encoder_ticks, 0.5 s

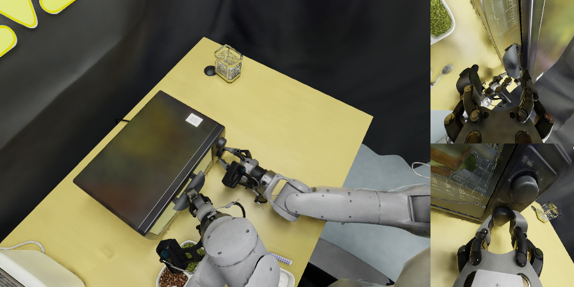R joints -92 -77 67 -91 -110 28 7, 472 -188 81, 99 -7 -12, 0 -86 51, 35. L joints 6 -63 6 -111 -122 14 68, 426 2 185, 54 -19 -82, 77 -28 57, 83. Camera 327 67 765, 25 -36 -90, -83 -56 0
997,1173,2805,1017,792,2369,2127,35,2118,1329,2118,784,660,2212,2825,83

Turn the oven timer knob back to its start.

1000,1175,2800,1021,784,2377,2128,49,2118,1329,2118,784,660,2212,2825,84
